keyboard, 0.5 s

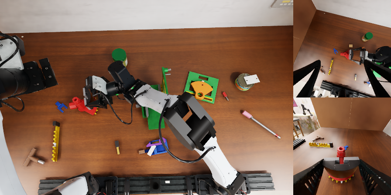R -242 680 269, -94 29 -16, -17 -1 99, 78. L -309 433 226, -17 84 52, 95 0 31, 97. Camera 785, -1 93 36, 100 1 0

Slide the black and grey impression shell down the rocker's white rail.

R> f1 x2
